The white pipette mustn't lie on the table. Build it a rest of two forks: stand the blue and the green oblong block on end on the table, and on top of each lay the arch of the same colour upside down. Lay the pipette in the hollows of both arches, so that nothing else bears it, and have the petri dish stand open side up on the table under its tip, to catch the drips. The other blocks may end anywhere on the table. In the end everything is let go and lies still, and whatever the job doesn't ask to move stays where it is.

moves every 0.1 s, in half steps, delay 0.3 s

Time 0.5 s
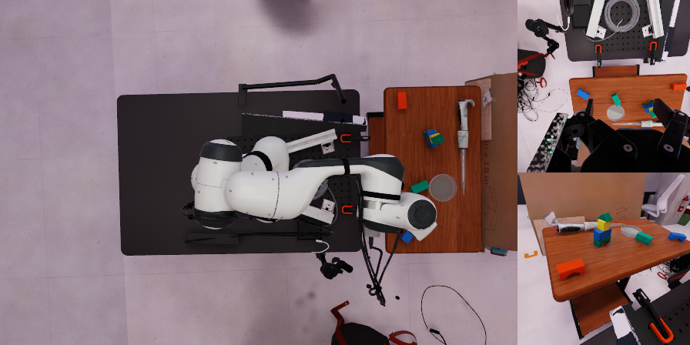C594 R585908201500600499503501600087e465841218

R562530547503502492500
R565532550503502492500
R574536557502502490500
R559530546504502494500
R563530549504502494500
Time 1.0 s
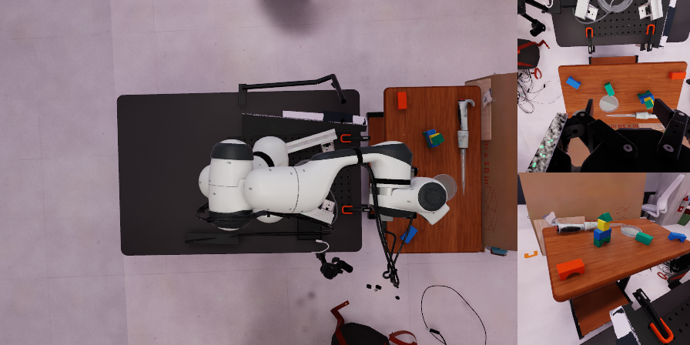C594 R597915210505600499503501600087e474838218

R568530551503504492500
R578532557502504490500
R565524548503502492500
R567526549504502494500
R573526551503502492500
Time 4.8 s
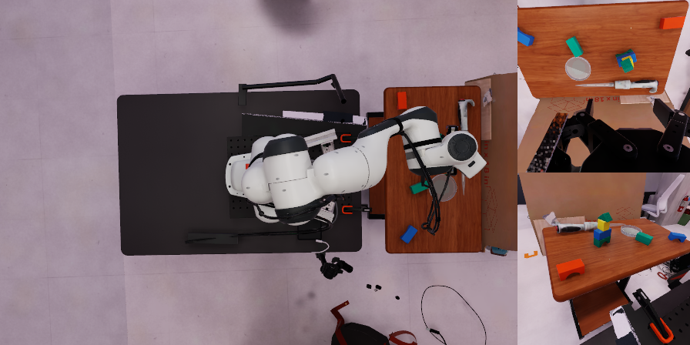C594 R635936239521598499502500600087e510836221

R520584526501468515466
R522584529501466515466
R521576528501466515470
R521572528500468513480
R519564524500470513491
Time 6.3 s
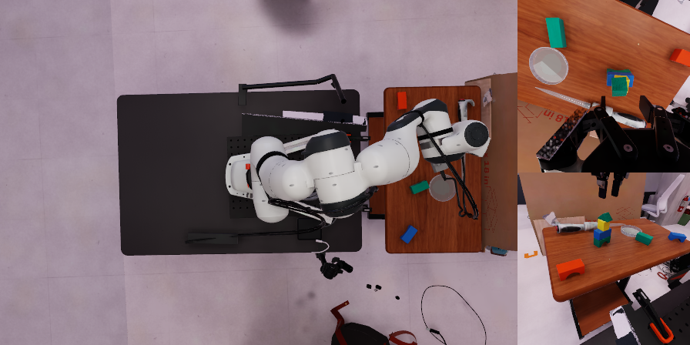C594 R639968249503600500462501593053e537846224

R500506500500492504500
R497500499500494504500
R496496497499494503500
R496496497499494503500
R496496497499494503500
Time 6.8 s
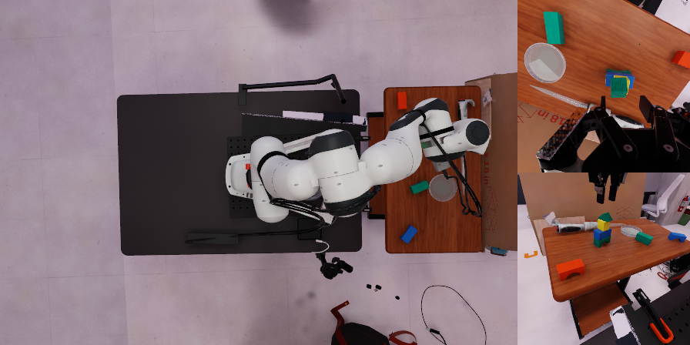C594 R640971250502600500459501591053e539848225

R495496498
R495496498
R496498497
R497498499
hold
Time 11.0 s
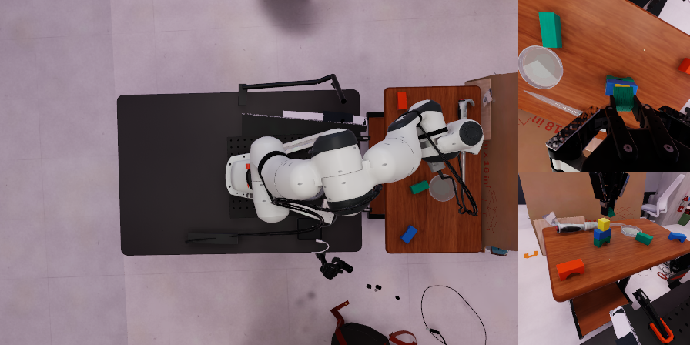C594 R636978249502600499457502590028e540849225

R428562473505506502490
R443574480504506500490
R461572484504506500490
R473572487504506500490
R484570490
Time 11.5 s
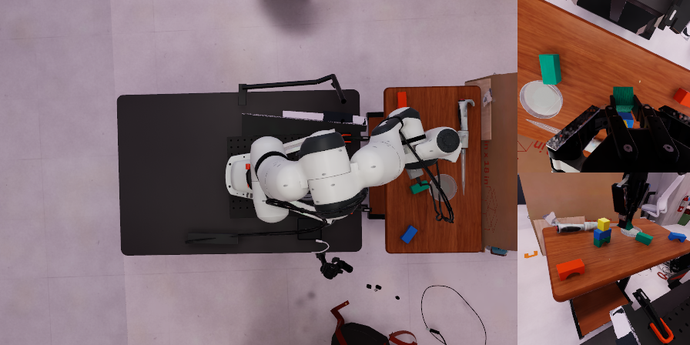C594 R622982243500600498459502591028e533844224

R491564491
R499550494
R504542494
R506536495
R506534495
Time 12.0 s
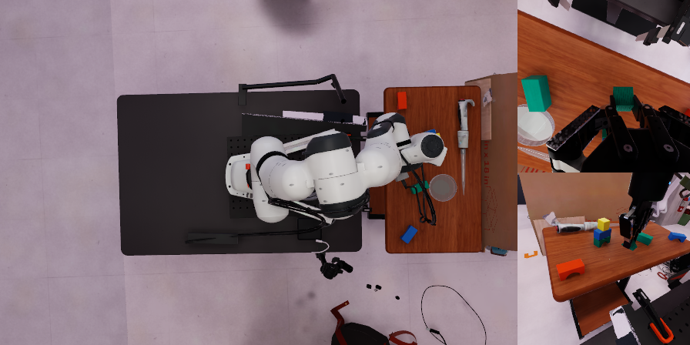C594 R614995241500600500461500592028e537846223

R506532495
R507530496
R507530496
R510528497
R510528497
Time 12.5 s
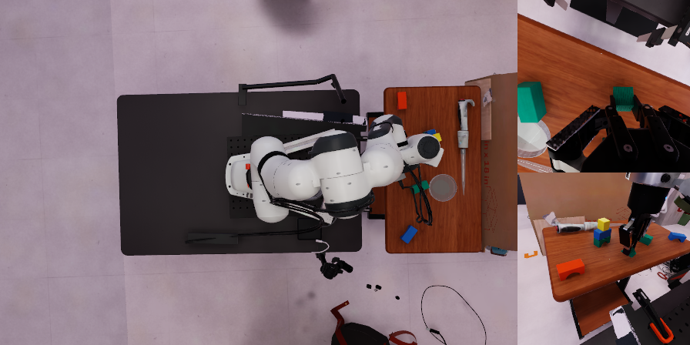C594 R613999241500600500462500592028e541849224

R510522497
R511518499
R513512498
R513510498
R513508500
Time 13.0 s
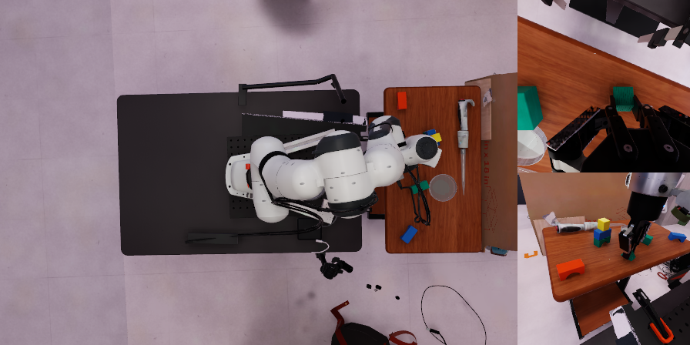C594 R613999240500600500462500592028e543850224

R513508500
R513508500
R511508499
R507506501
R503504501
hold
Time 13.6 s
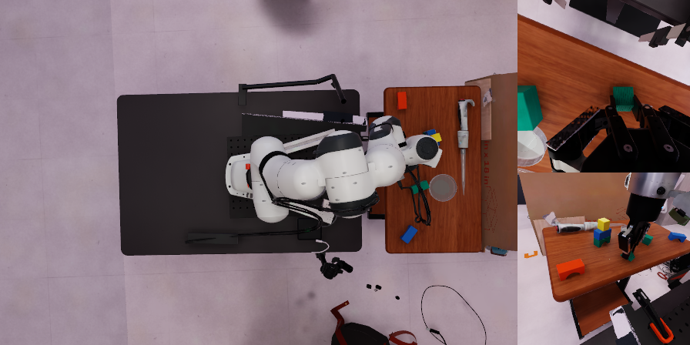C594 R613999240500600500462500592028e544851224

hold
hold
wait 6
R499498498500500500526
R499498498500500500526
R497498499500500500526
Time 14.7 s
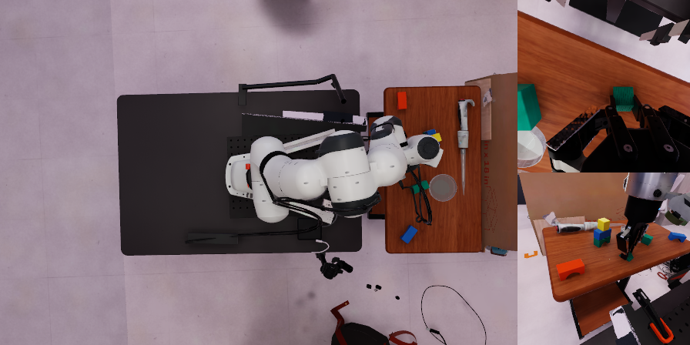C594 R614999240500600500462500592028e545852224

R497498499500500500516
R497498499500500500506
hold
hold
hold
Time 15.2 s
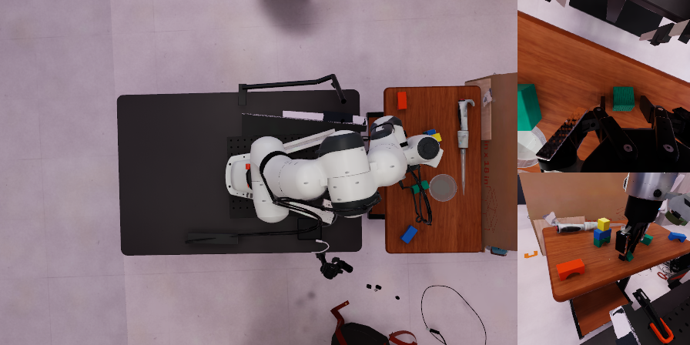C594 R614999240500600500462500592054e545852224

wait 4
R503478501
R508460503
R527426513500502500500
R542400521499504503500
R565386535500506504500
R581382544502508504500
R594398553503508505500
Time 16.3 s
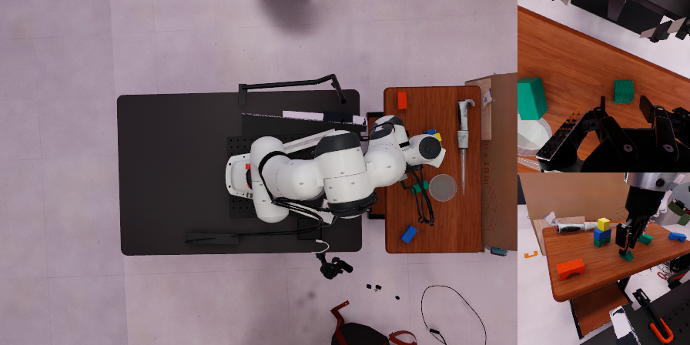C594 R616999240502600500462501592054e542850224

R599418558503510505500
R577458551504508507500
R554492540505506506500
R536518531506504508500
R527530527505504509500
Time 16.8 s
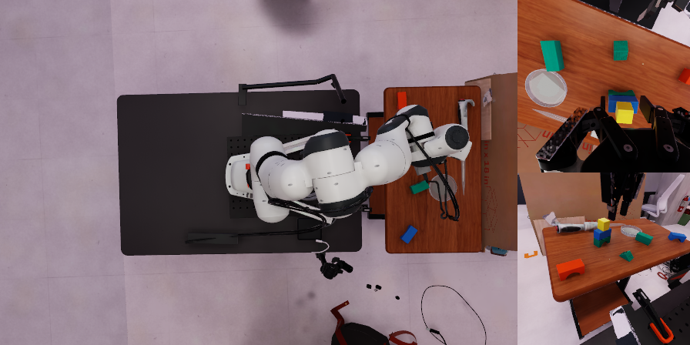C594 R631978246504600497465504594054e536846224

R524528526505504509500
R522522525505504509500
R518516522505502506500
R513514521505502506500
R509512518505502506500
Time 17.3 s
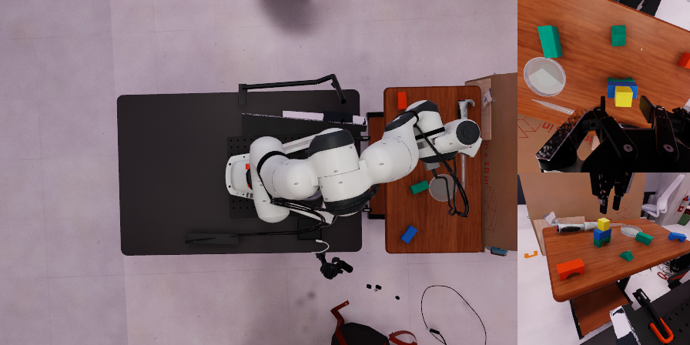C594 R637977248503600498467503594054e539848225

R507512519505502506500
R507510519505502506500
R508510516503500505500
R505508511
R504506507
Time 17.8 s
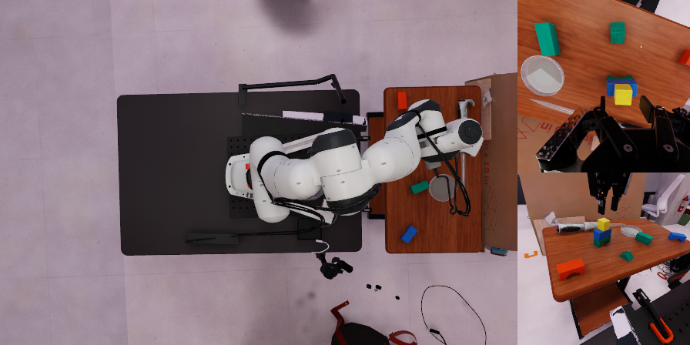C594 R638978249502600498468502595054e541849225

hold
hold
R498496496
R498496496
R496496497
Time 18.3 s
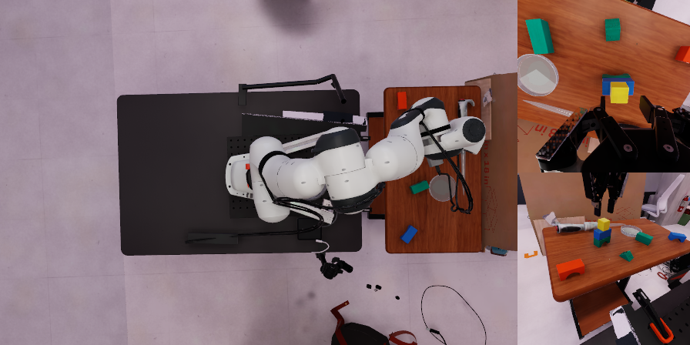C594 R639980251500600499468501595054e543851226

R496496497
R496496497
R496496497
R496496497
R496496497
R496512497
R498528496501502502500
R498548496
R501564497
R504564498
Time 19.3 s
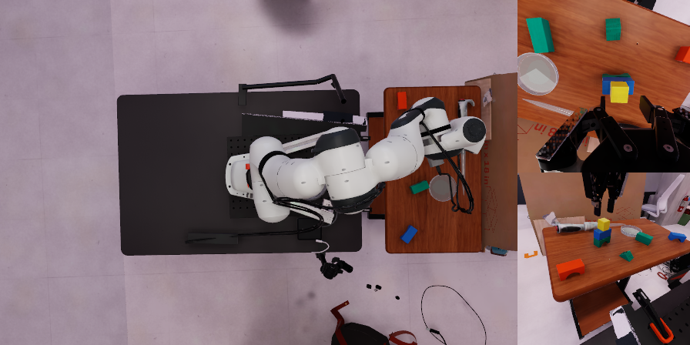C594 R639980251500600499468501595054e543851226

R509558500
R512540501
R513526503
R514516502501502493488
R514512502501502493488
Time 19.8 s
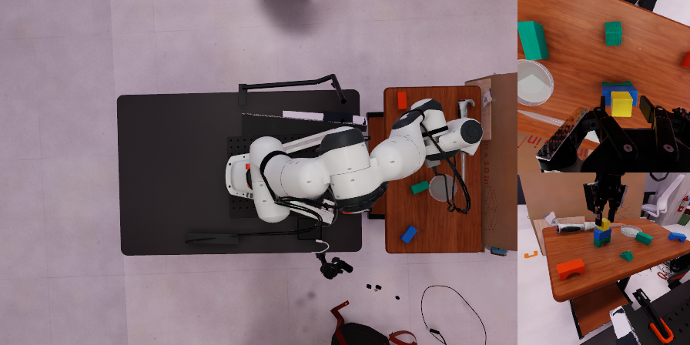C594 R637987251497600499468500595054e546853226

R513512503500502496492
R510512502
R510512502
R507510501
R505506502
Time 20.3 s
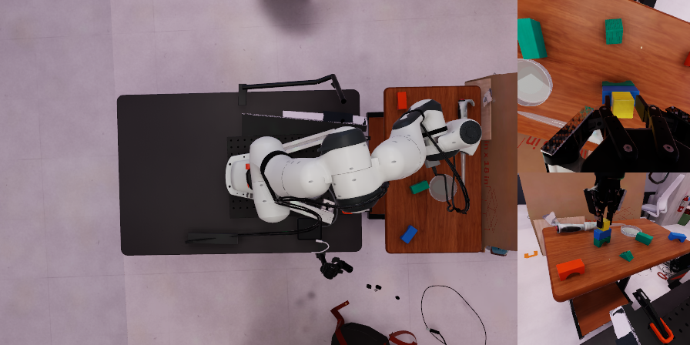C594 R638988251498600500468500595042e547854226

R503502501
hold
R504498500
R504498498499498498460
R504498498499498498460
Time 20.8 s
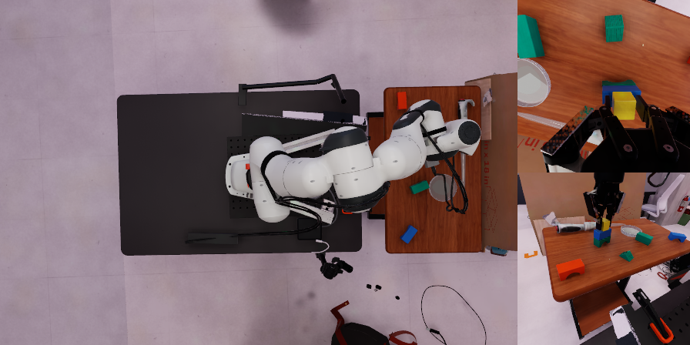C594 R638990251499600500469500595042e548855227

R501500497499498498463
R499500498500500500472
R499500498500500500472
R499500498500500500472
hold
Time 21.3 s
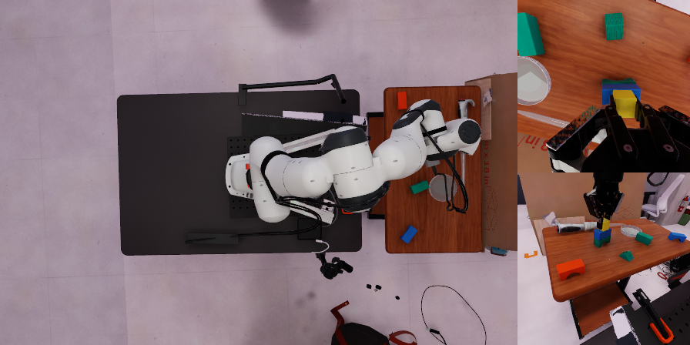C594 R639990251500600500469500595028e548855227

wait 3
R497480499
R497458499
R504444525
R506434551
R500446549
R500470567
R502492575
R506508587
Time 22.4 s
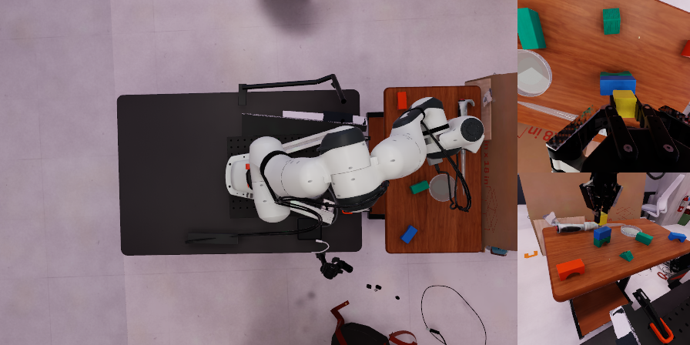C594 R641984254502600500469500595028e547854227

R506512566498498505490
R507534559498498505490
R511552553498498505490
R512554546
R513562538
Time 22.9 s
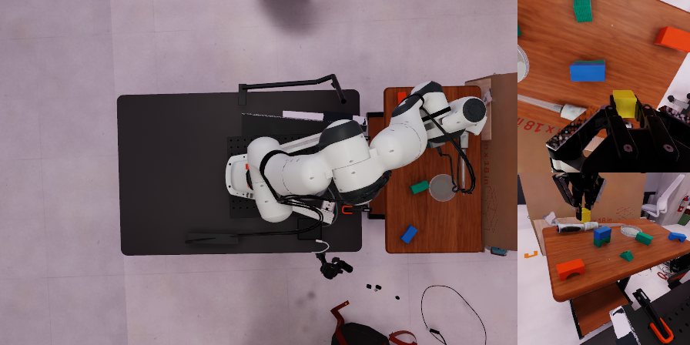C594 R642983268502600500468500595028e548855231

R512562528
R512558519
R511542512
R511534508
R511526508
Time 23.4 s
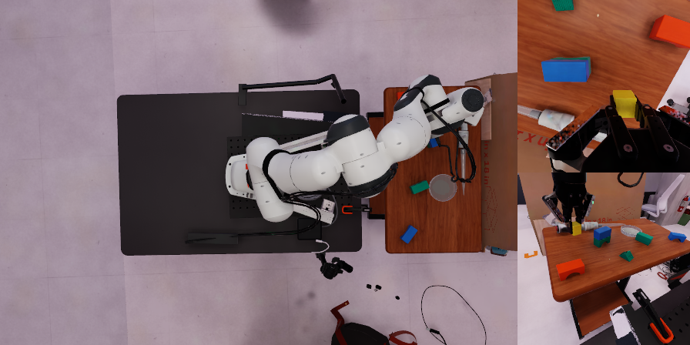C594 R642992274500600500467500595028e553861235

R508524507
R507522505
R507520505
R507518505
R507518505
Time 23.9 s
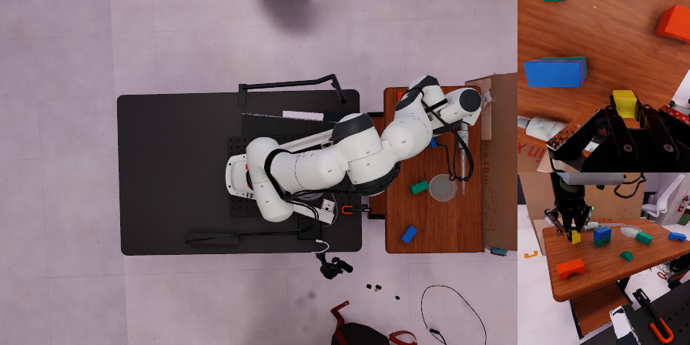C594 R643999275500600500467500595028e557866236

R507518505
R507512505
R507508505
R507502505
R504500504
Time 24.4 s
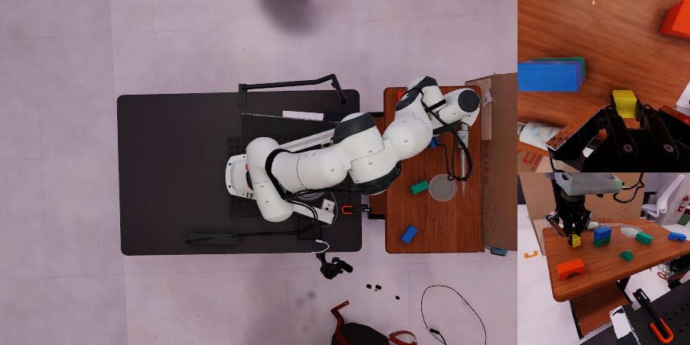C594 R643999275500600500467500595028e558867236

R504500504
R504500504
R504500504
R504502503
hold
hold
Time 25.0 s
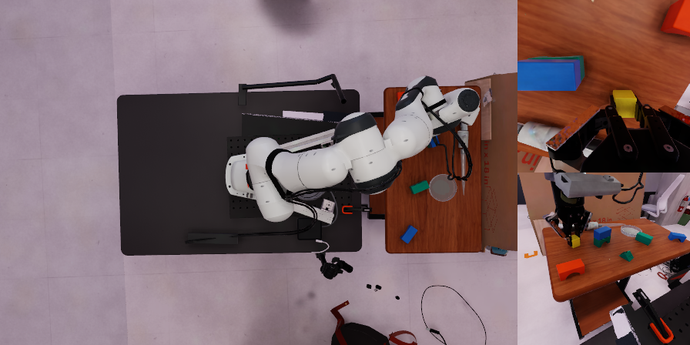C594 R643999275500600500467500595028e559868237

hold
hold
hold
R497500499500500500526
R497500499500500500526
R497500499500500500526
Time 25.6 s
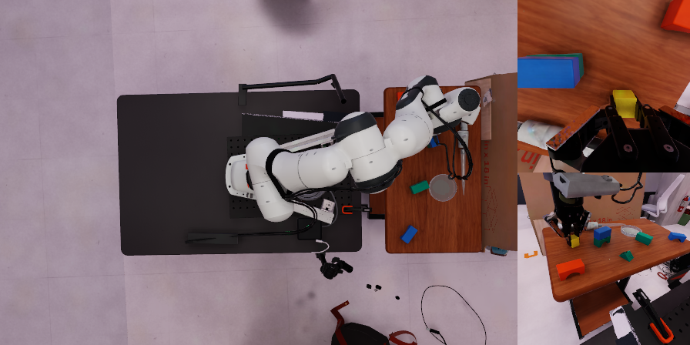C594 R644999276500600500467500595028e559868237

R497500499500500500516
R498498501500500500506
hold
hold
hold
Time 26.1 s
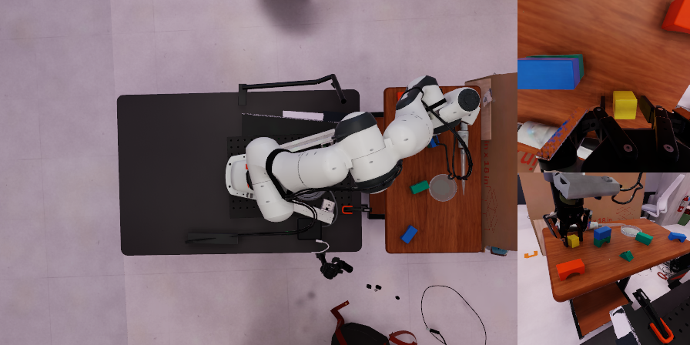C594 R644999275500600500467500595054e559868237

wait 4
R499478498
R499456498
R500418491500504500500
R497386481499506503500
R496396453500516504478
R496418426500524504478
R493448411503528505483
R492478403504532507493
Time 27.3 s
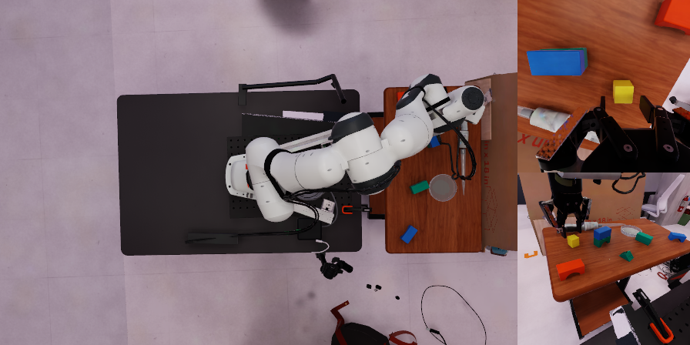C594 R646995275502600499469502595052e556865236

R492492403504534507500
R493498405505534506500
R494498409505536506500
R495498411505536506500
R498496411506536504500
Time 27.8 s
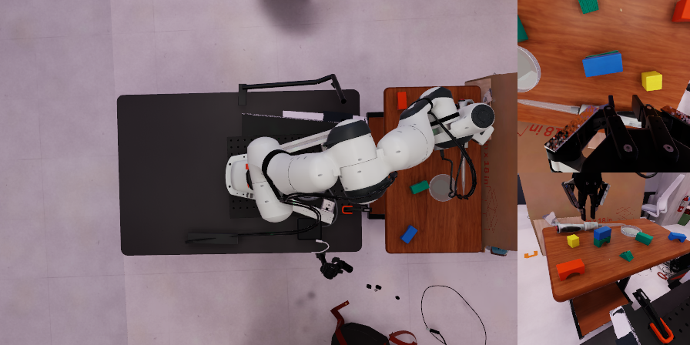C594 R649986258502600497486503599032e552859231

R498500411506536504500
R498502411506536504500
R499504413506536504500
R499510422506532504500
R500514433506528504500
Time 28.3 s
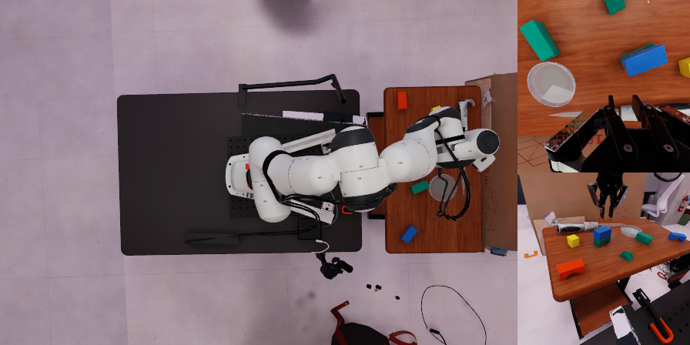C594 R652987240501600497508503600032e553859226

R501518448506524504500
R501520462506522504500
R503520471507518501500
R504516485507512501500
R506518490507510501500
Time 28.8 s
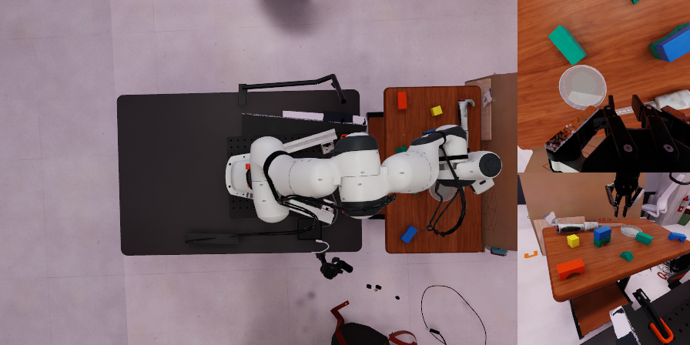C594 R653987224501600497526503596032e554859222

R507520492506508499500
R509522491506508499500
R511524490506508499500
R510524488506508499500
R512524487506508499500
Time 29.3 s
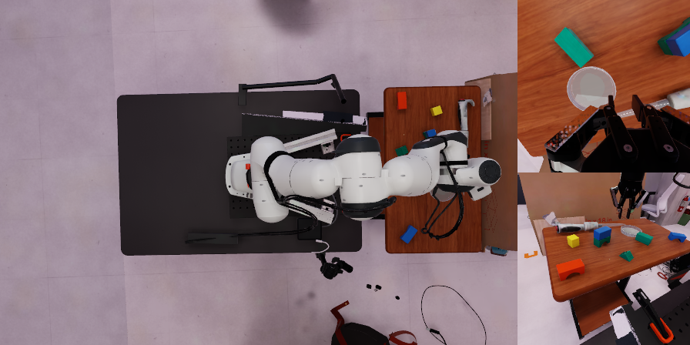C594 R653989220500600497532503595032e554860221

R512520492507506501500
R510516497507504501500
R510512502506504499500
R509510504506502499500
R509508504506502499500
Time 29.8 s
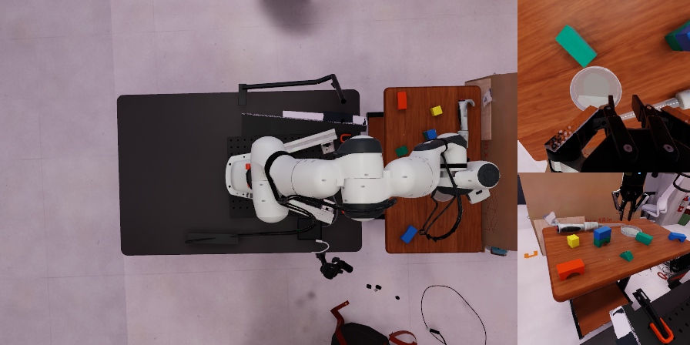C594 R653992218500600497535503594032e556861221

R507508505506502499500
R506508504
R505506502
R503504501
hold
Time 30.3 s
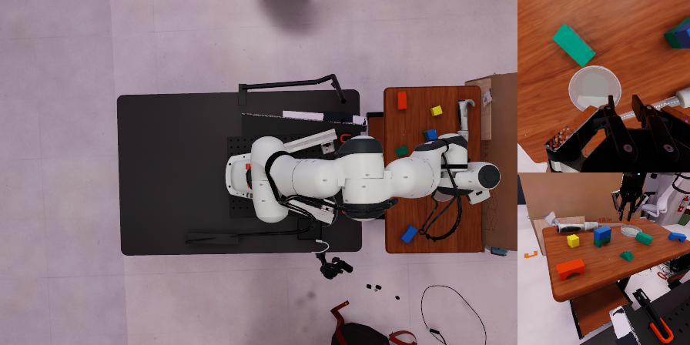C594 R654992218500600498537502593032e556862221

hold
hold
hold
hold
hold
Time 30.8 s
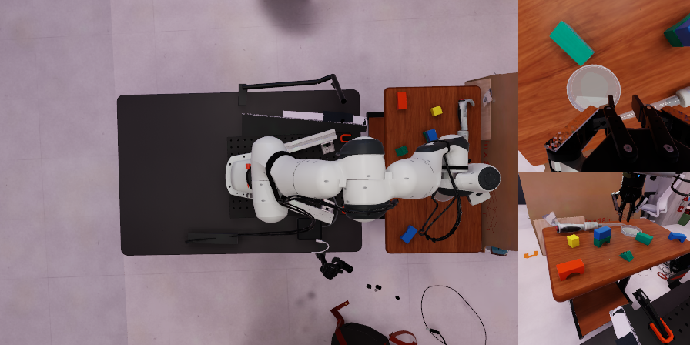C594 R654993218500600500536500593032e557863220

hold
R499514498
R499530498
R499548498
R499562498
R500556500
R502546499
R504526500
R504510500
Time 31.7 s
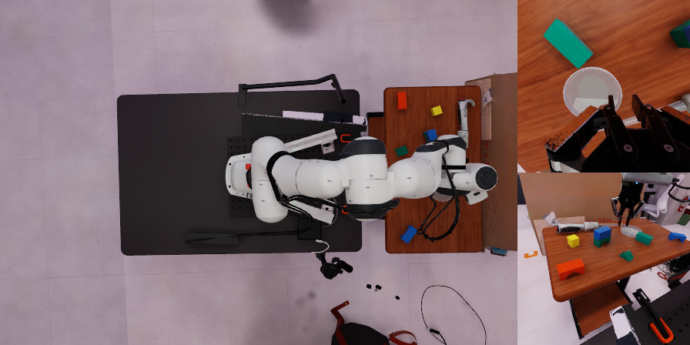C594 R654999218500600500536500593032e559865220

R505502502500500500485
R504500500500500500485
R503500501500500500489
hold
hold
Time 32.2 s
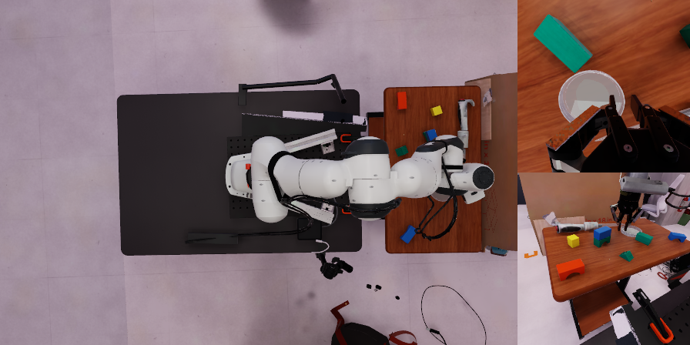C594 R654999218500600500536500593029e561868220

hold
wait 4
R500500500500500500483
R500500500500500500483
R500500500500500500487
hold
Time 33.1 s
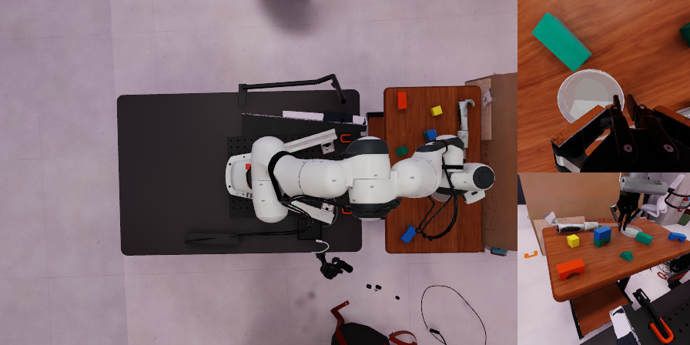C594 R654999218500600500536500593017e561868220

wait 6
R500478500
R500456500
R500420491
R498388483
R500404455
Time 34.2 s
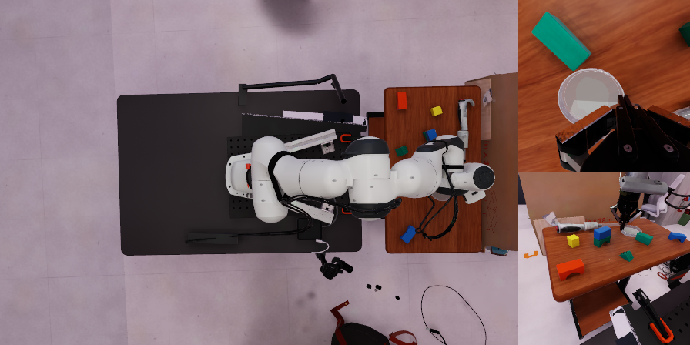C594 R655999218501600500536500593004e561867220

R504434428
R503470422
R507502416
R511518416
R514524426
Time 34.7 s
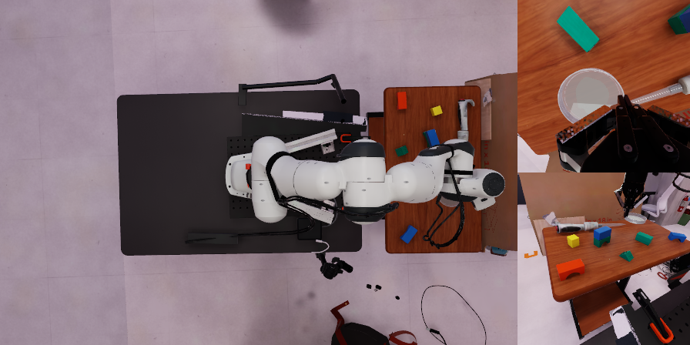C594 R658990212502600500536499593004e557863218

R520528425
R525528420
R524524427
R525524429
R523522439
